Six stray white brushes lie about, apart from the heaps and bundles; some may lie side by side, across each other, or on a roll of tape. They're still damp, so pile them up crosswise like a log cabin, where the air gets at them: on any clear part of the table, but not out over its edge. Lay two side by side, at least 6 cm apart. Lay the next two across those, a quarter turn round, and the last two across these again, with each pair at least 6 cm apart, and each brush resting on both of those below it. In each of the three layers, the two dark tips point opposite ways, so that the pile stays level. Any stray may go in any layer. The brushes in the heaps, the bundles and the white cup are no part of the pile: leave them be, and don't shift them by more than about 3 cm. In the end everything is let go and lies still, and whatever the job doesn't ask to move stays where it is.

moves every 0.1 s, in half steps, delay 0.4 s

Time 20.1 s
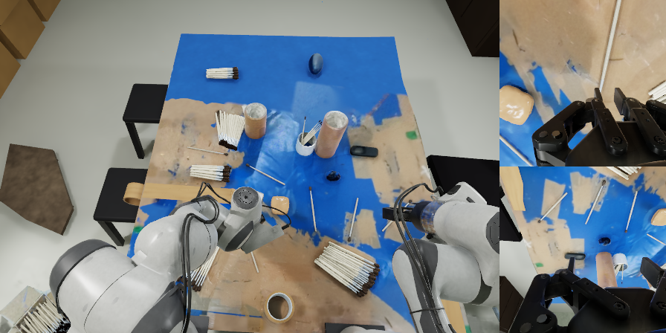C561 R606693322502589545400501502088e585644175 L497767331500600503412501453024e451621261

L470508563492486499500
L466506575492482499500
L474506558492486499500
L474508560492486499500
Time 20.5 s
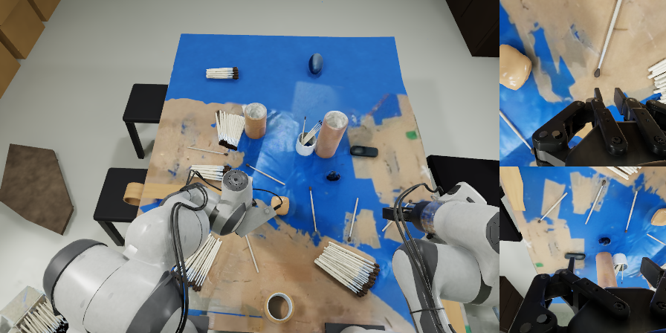C561 R606693322502589545400501502088e585644175 L491764343500600504417502444024e450621264

L472508564492484499500
L468506577492482499500
L476506558492484499500
L476508562492484499500
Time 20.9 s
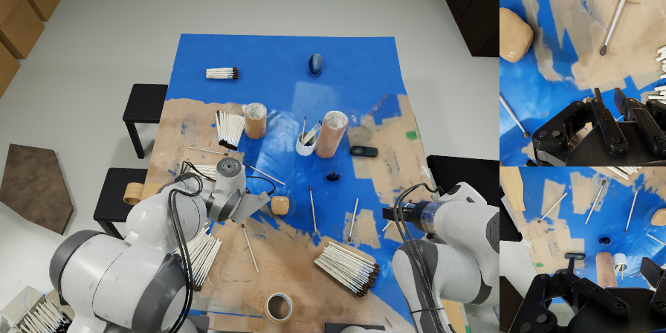C561 R606693322502589545400501502088e585644175 L486764353500600503422502438024e450623270

L474508564492482499500
L470506577494478497500
L478506558494484497500
L476508562494482497500
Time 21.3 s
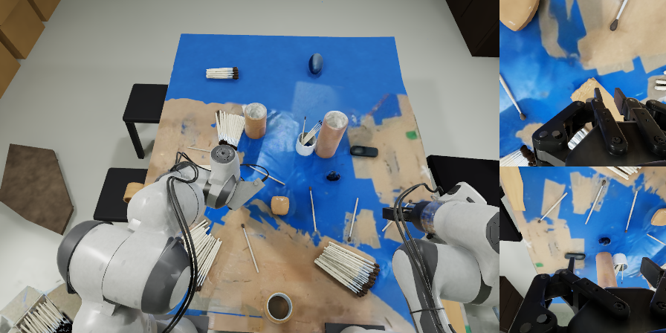C561 R606693322502589545400501502088e585644175 L481764364499600503427501432024e450625276

L476508564492482497500
L472508576492478497500
L478508560492484497500
L476508564494484497500
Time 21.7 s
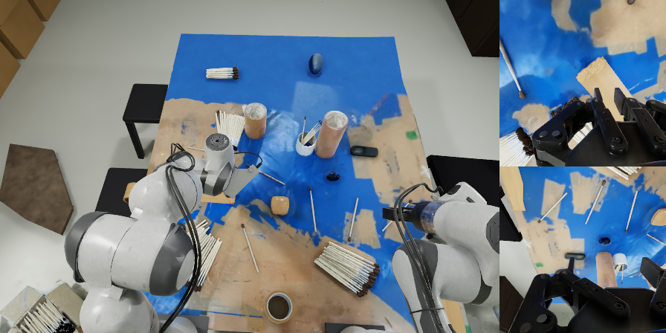C561 R606693322502589545400501502088e585644175 L477764373499600503433502426024e450628281

L477510568494482497500
L472508578494478497500
L480508559492484497500
L478510563491482495500
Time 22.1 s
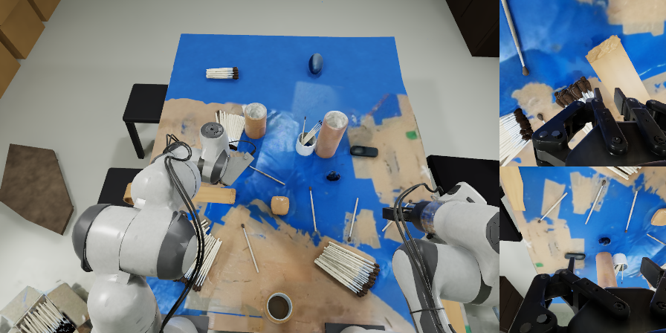C561 R606693322502589545400501502088e585644175 L472764383499600503439502421024e450631287

L477510568491482495500
L473508580493478495500
L480510561493484495500
L478510563493484495500
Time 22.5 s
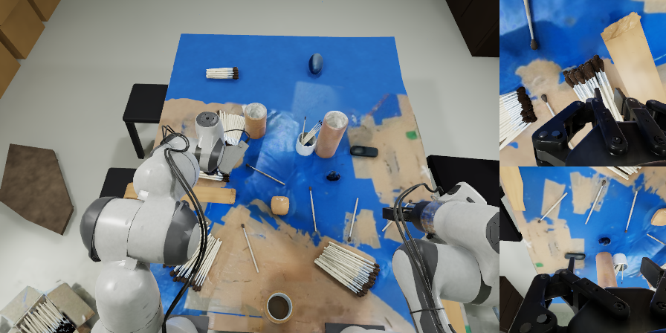C561 R606693322502589545400501502088e585644175 L468764393499600503446502416024e450636293

L477512570493482495500
L473510580493478495500
L480510563493484495500
L479518565493484495500
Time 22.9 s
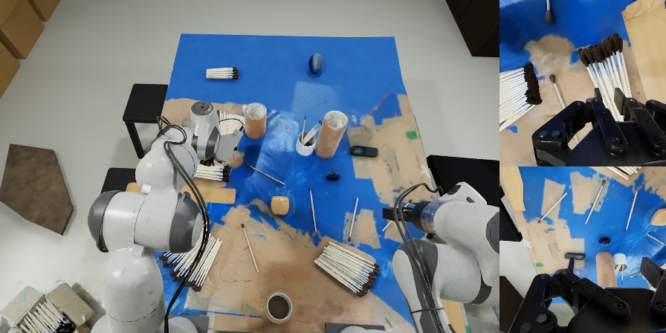C561 R606693322502589545400501502088e585644175 L463764404499600502454502411024e450641299

L479524569493482495500
L476526576493480495500
L480524563493484495500
L487536550495486493500
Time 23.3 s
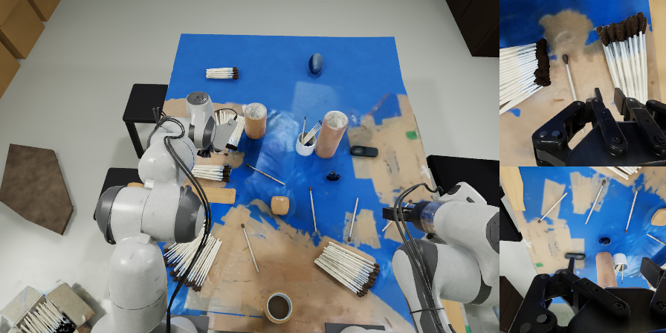C561 R606693322502589545400501502088e585644175 L459764414499600502462501408024e450647305

L495542537495486493500
L498544527495488493500
L499542520493490495500
L498534516493492495500
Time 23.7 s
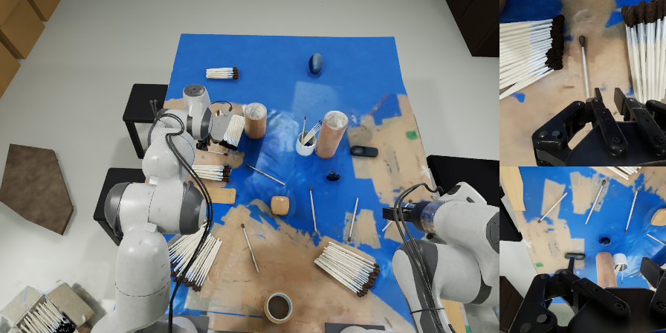C561 R606693322502589545400501502088e585644175 L454766423498600502470501405024e449655311

L500528512493492493500
L499524510495492493500
L497524508495492493500
L497524506495494493500
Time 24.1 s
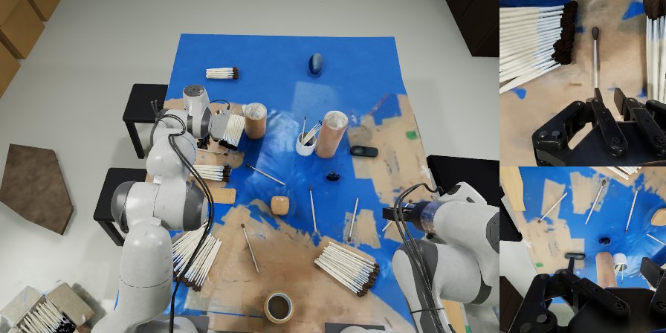C561 R606693322502589545400501502088e585644175 L453771427499600501475501403024e449662315

L499522504495494495500
L500518502495496495500
L502512500495496495500
L502508498495498493500
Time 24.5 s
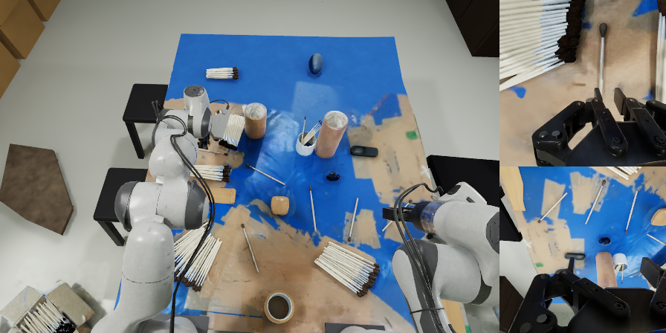C561 R606693322502589545400501502088e585644175 L453774430499600501478501402024e449665317

L501506496495498493500
L501506494495498493500
L501508494493498495500
L501508496495500495500
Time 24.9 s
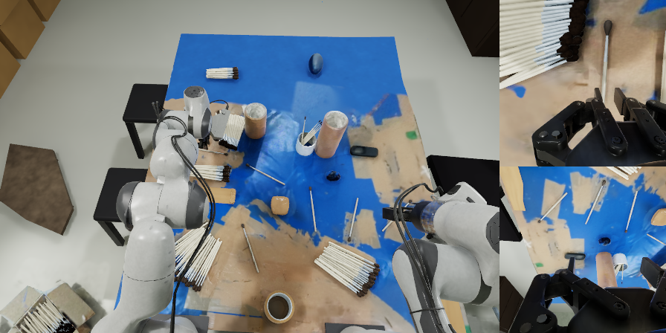C561 R606693322502589545400501502088e585644175 L453776431499600502479501402024e449667318

L502506498
hold
hold
hold
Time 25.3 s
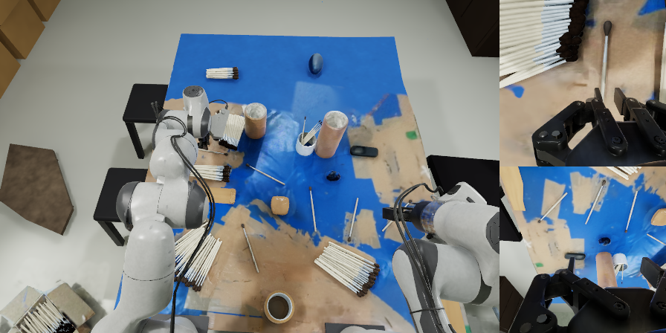C561 R606693322502589545400501502088e585644175 L452776430500600500481500402024e448668318

L504498499
hold
hold
hold
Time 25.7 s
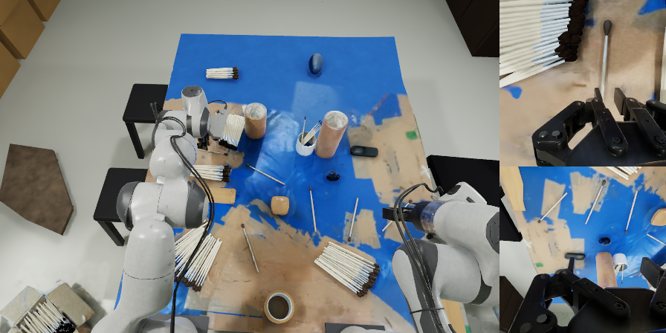C561 R606693322502589545400501502088e585644175 L452777430501600499481499402024e448669318

hold
L496514501
L494524501500502500500
L494532501
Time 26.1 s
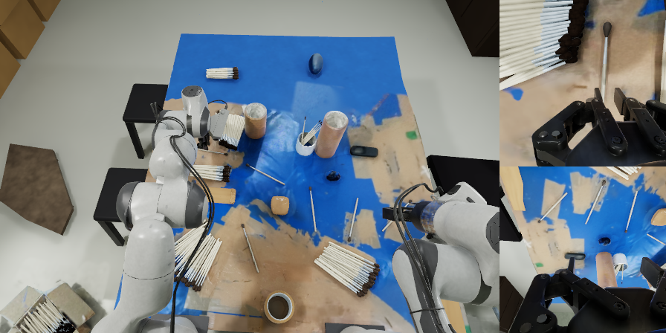C561 R606693322502589545400501502088e585644175 L453777430502600499480499402024e448669318

L497534505
L499530508
L499526510
L502524512
L500518514
L500518514
